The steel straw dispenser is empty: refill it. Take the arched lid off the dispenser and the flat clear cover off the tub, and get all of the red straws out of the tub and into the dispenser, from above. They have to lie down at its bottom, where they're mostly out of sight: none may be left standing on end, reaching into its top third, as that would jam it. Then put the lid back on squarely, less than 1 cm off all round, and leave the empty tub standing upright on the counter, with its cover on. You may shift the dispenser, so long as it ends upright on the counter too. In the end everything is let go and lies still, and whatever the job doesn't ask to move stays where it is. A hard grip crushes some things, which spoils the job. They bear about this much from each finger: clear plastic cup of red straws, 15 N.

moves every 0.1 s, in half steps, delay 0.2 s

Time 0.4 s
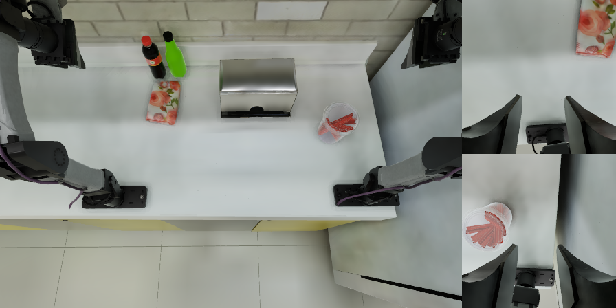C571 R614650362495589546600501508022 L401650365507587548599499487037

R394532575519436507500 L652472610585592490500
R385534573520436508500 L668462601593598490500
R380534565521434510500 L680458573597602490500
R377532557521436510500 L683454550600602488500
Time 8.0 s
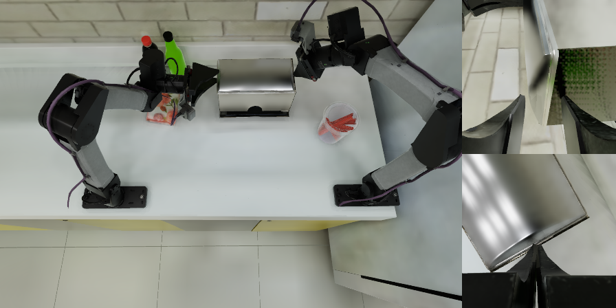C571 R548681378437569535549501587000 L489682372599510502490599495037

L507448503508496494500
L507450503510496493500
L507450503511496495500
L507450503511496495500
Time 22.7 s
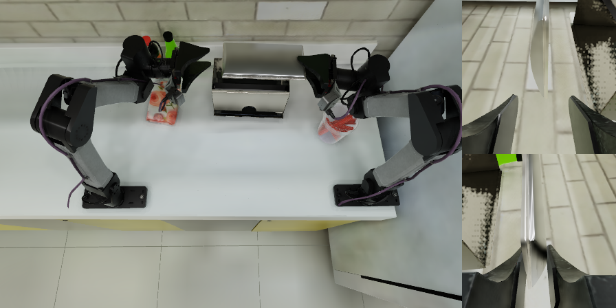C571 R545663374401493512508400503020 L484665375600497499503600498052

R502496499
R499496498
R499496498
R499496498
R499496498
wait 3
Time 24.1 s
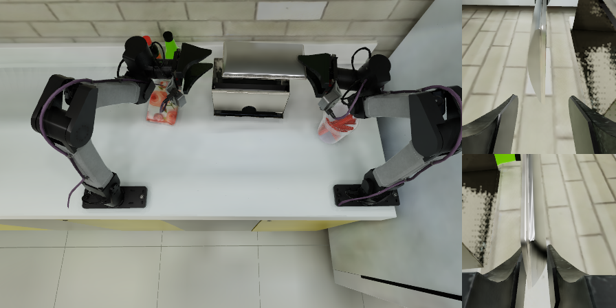C571 R545663374401492512508400503020 L486666373600498496502600497052

L555484521502492503500
L549488522501492502500
L545498523499492503500
L531508527498492504500
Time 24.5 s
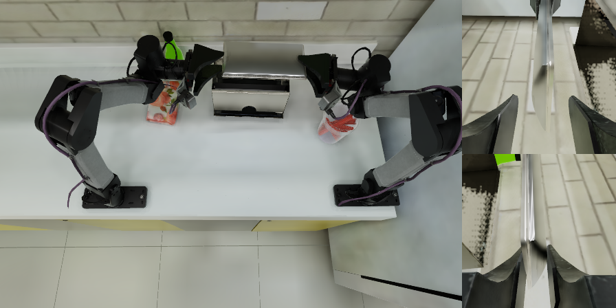C571 R545663374401492512508400503020 L495663371600498494502600498052

L521514531498492504500
L511520534495490503500
L510524532495492503500
L509526530495492503460
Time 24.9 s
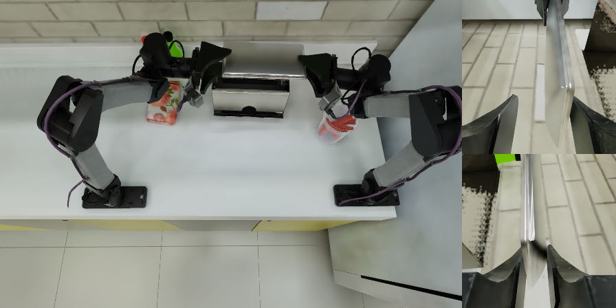C571 R545663374401492512508400503020 L499660371600498494502600500052

L507524529495494503460
L506520527497494502464
R501512502 L507512524499494503482
R500510500 L506512523499494503482
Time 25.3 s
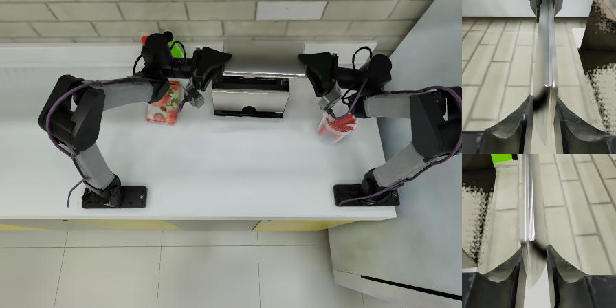C571 R546661374401492512509400501020 L499662371600499495501600498019

R500510500 L503512519498494501482
R496510498 L500510514497494502490
R495510496 L499510513497494502490
R497508495 L498508508
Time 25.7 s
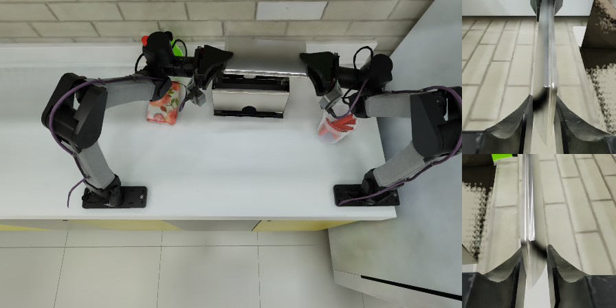C571 R546662375401492514509400501020 L500662373600499495501600498019

R497508495 L498508508
R497506495 L499506506
R497506495 L499506506
R497506495 L498506504
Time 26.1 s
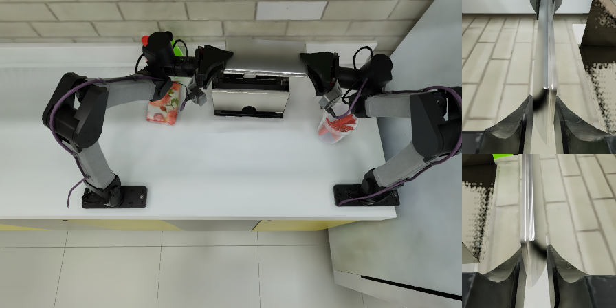C571 R547662375401492514509400502020 L500663374600499496501600499019

R497506495 L498504504
R497504495 L498504501
R497504495
R497504495
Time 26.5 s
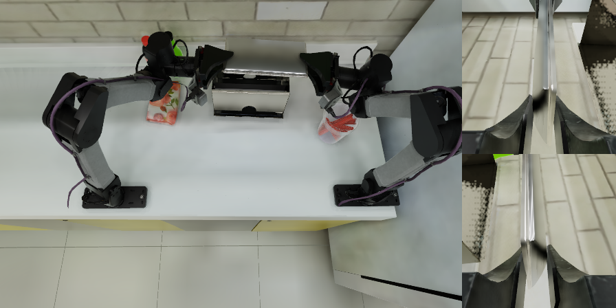C571 R547662375401492515509400502020 L500663374600499497501600498019

R497504495
R497504495
R497502495
R497502495
R498500494
R498500494
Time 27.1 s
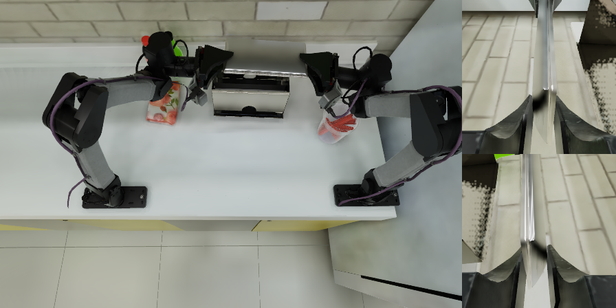C571 R546662375401492515508400503020 L500663374600500497500600498019

R499500496
R498500497
R498500497
R499500496
R499500496
R498500497502498499538
R498500497502498499538
R500500500500502500530
R514500517497512502500 L502484492509506496490
R517500522497514502500 L502474489513506494490
R515500522497512502500 L502474489513506494490
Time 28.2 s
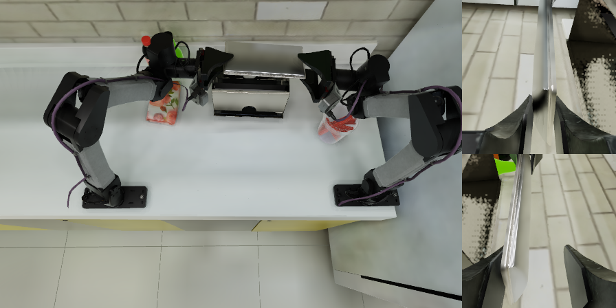C571 R544662371400493507507400501056 L500667375600502500498600492019

R512500521497512502500 L502474492513504494490
R521508520492514498500 L494472495514504493490
R528516517488516496500 L488472496512504492490
R543526510479520490500 L481476496509502492490
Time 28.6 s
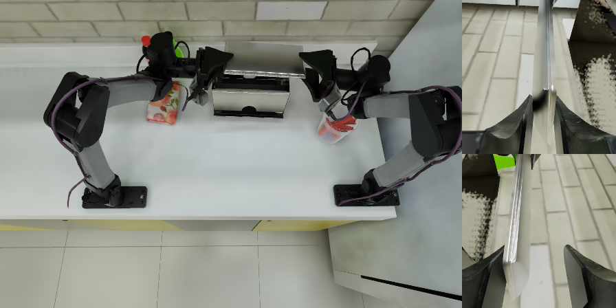C571 R545662373401492511508400501056 L500666375600501499499600494019

R552528501472524487500 L472482497506500491490
R553532503454532483500 L453490495504496492490
R547544509433540480500 L440494490503494493490
R532558505410546474470 L424490484502488496490
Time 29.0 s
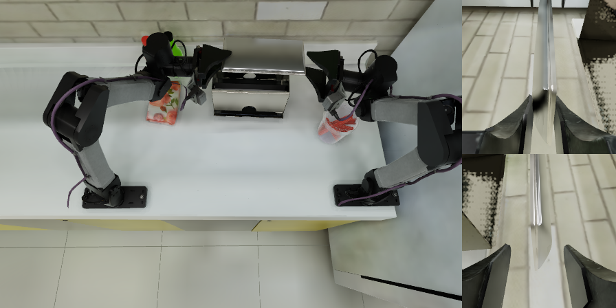C571 R553663375403497524505401509056 L497664375600498500502600497019

R522562497393550471470 L412476477505484497490
R529548471390554466482 L403462474509482496490
R538544438388556463500 L400462474509480496490
R557540403389560462500 L400472474508480497490
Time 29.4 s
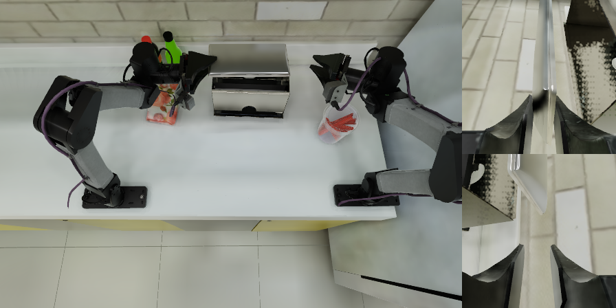C571 R557666378412521543501411545027 L484667374600499508502600494019

R569536381393562459500 L400484471504482499490
R568540376393566466500 L402488470504482499490
R562542381394570475500 L402490470504482499490
R554552391393582481500 L405492470503482501490
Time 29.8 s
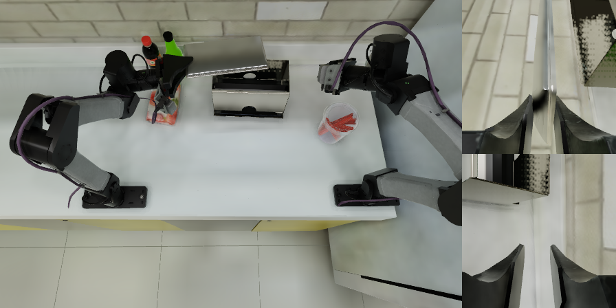C571 R563668367432556548506439579027 L468665371598498521503600496019

R544558398394590483500 L407492469503482501490
R541554400399598479500 L418494471503484501490
R542544399407604474500 L429502473500488500490
R541524404421604469500 L452506479498492501490
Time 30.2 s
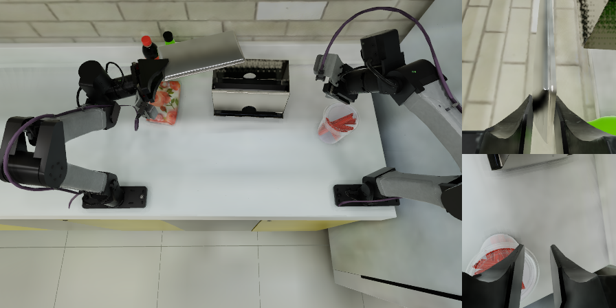C571 R569676355456582536536479591027 L452663369594497533504600499019

R536510410433600466500 L468506481
R527510429451582470500 L486502483
R517516443463564474500 L494504485
R512526461476540482500 L498508487
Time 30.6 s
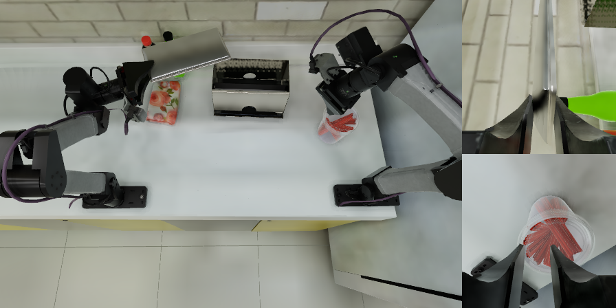C571 R573681345482596521572498569027 L445663367593497537503600501019

R506532474485520488500 L498508489
R508530476488510493500 L498508489
R511530473488506493500 L496508491
R504516481491504497500 L497508492
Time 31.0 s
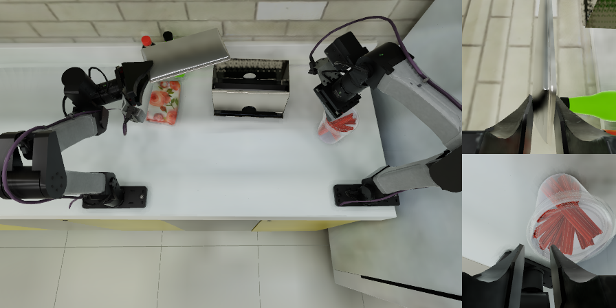C571 R575685341492599515582498558027 L445663367593497536503600501019

R499506488494502499500 L497506495
R498502489 L499506498
R498502489 L500504500
R499502488
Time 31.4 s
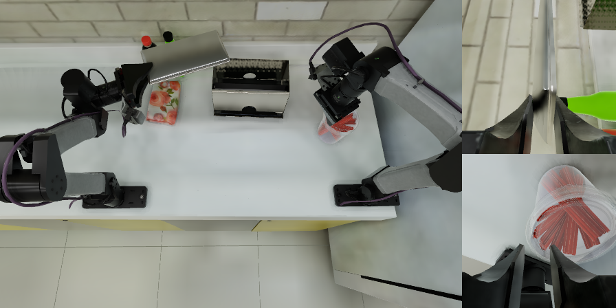C571 R576687341493599513582498557027 L445664366593497536503600499019

R499502488
R499502488
R499502488
R500502490
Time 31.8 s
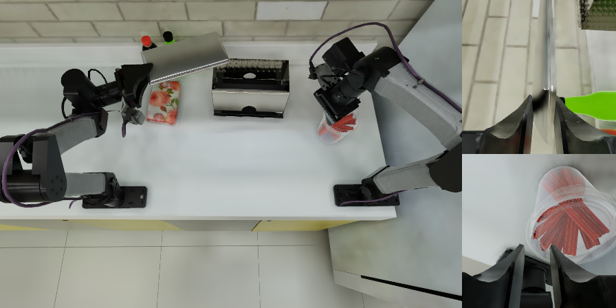C571 R576687341493599514583498556027 L445664366593497536503600498019

R502502492
R503502493
R501502494
R501500494
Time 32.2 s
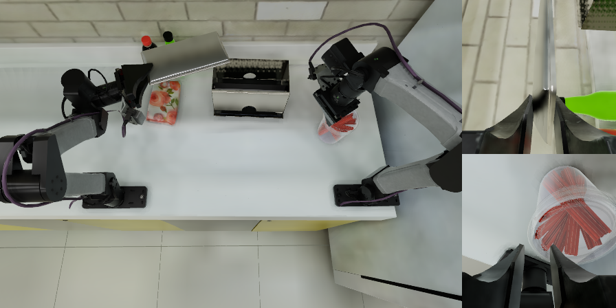C571 R575687340493599513583498556027 L445664366593497536503600499019

R501500494
R502500496
R502500496
hold
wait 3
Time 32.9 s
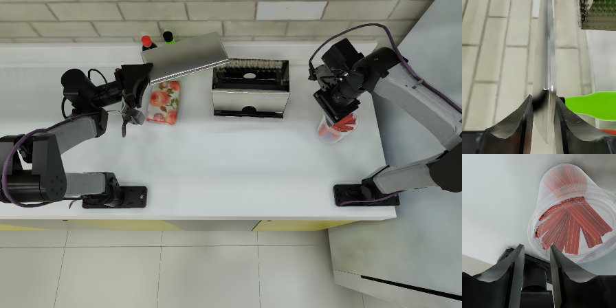C571 R576687340494599513583498556027 L445664366593497536503600499019

hold
R496504501
R489506502502498503500
R487514502502496503500
R485522503505496504500
R482528505506496505500
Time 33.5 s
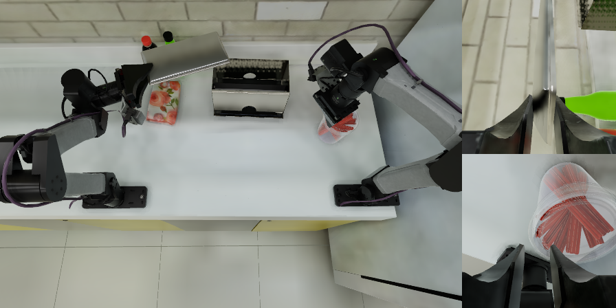C571 R576688339494599511582498557027 L445664366593497536503600499019

R480528509507496507500
R483518514508498509500
R486512515508500509500
R487508516508500509500
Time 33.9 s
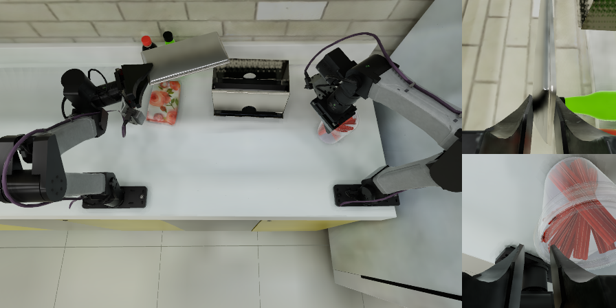C571 R576692336496600508581498559027 L445664366593497536503600499019

R487508516508500509500
R487506516508500509500
R487506516508500509500
R487506516508500509500
R487506516508500509500
R487506516507500507481
R487506516507500507481
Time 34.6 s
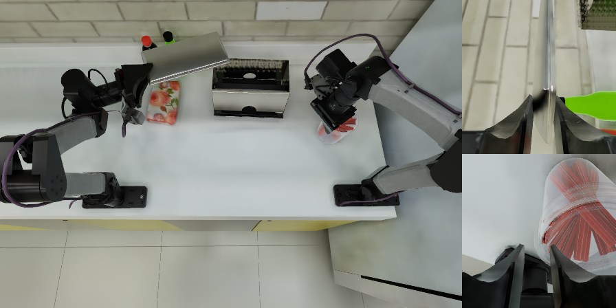C571 R576693336495599509581498559027 L445664366593497536503600499019

R487506516507500507489
R488508515506500505500
R490508514506500505500
R492508513505500504500
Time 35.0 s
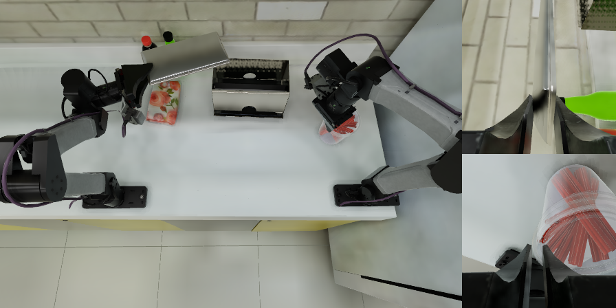C571 R575693337494599510581499559011 L445664366593497536503600499019

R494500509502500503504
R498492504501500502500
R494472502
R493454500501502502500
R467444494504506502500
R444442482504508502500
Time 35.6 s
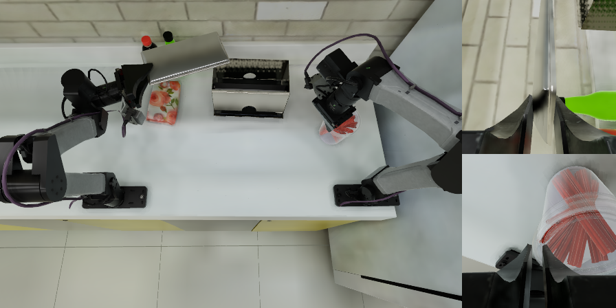C571 R575691337494599511581499559011 L445664366593497536503600499019

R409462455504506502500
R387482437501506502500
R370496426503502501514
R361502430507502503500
